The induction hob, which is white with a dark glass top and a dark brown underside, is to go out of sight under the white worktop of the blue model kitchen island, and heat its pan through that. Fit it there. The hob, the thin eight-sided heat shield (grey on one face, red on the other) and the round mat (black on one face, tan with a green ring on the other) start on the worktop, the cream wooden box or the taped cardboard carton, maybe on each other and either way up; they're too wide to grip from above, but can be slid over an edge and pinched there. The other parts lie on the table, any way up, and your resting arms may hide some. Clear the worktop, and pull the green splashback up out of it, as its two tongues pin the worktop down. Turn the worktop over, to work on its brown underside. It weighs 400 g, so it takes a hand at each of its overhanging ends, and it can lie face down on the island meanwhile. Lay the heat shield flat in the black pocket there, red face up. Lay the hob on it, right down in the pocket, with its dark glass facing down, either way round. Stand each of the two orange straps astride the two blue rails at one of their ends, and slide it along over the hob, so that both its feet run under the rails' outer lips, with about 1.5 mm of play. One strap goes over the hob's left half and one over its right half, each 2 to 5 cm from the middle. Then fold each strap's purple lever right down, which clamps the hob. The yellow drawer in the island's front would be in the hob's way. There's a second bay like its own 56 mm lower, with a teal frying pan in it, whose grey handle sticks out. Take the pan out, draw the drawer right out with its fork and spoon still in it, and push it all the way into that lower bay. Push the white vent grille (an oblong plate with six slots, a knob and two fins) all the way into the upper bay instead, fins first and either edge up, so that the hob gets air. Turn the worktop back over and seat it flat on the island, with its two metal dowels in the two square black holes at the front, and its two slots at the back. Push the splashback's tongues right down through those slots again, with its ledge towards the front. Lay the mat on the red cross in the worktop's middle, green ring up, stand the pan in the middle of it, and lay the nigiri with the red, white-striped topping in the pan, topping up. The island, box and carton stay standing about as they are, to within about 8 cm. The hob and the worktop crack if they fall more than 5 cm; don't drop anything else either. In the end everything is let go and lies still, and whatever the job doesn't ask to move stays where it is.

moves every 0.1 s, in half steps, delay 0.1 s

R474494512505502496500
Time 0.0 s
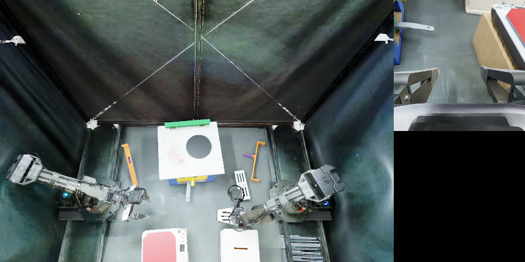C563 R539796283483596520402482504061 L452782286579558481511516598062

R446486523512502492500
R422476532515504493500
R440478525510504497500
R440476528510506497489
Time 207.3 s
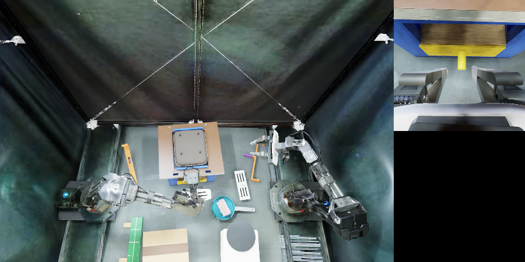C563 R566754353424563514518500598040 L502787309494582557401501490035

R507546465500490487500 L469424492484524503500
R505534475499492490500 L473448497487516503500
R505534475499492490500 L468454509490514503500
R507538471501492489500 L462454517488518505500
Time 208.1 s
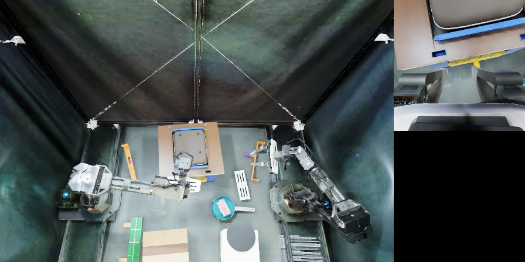C563 R568765344431572508510498599040 L490765314502589546401496512035

R508544467498490489500 L459462538488520505500
R506534474499492490500 L469474529491514502500
R508534475499492490500 L469476529491514502500
R509538471498490489500 L465474533490518503500
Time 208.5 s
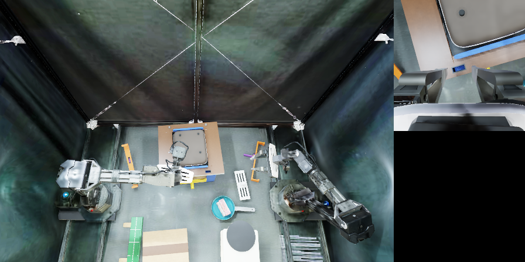C563 R569771340435576505506498600040 L483758322504591541402494521035

R511544467498490489500 L460470542489520502500
R508534472498492491500 L469480534490514501500
R508534475499492490500 L470482533490514501500
R508536472498492489500 L469480534490518501500
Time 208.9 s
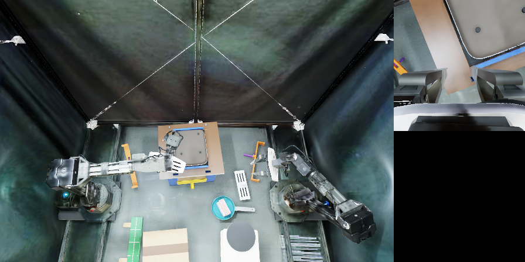C563 R571776336439579502501499600040 L475752330506593536405494531035

R508540469498490489500 L463476543489520502500
R508532475498492491500 L472484535491514502500
R508532475498492491500 L470484533491514502500
R506534474497492490500 L470478536490518501500
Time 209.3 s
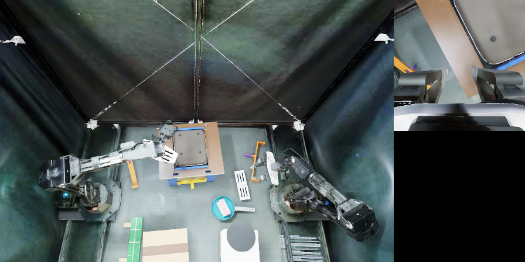C563 R572781333443582499497499600040 L467747338508595530409494540035

R507538471497492487500 L462474545490520501500
R506532476497494490500 L476478536493514498500
R503528476498492491500 L477476535493514498500
R500528479498492491500 L476472539492518497500
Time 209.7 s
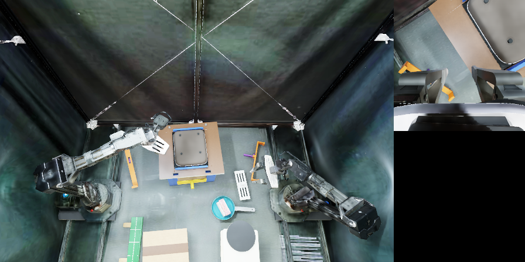C563 R572786329447585497493499600040 L459743346508596525413495549035

R498530473497492490500 L468470549490518498500
R499526477495494491500 L479476539492512497500
R494516484498496494500 L485478534492514497500
R491510489 L486480530495516497500
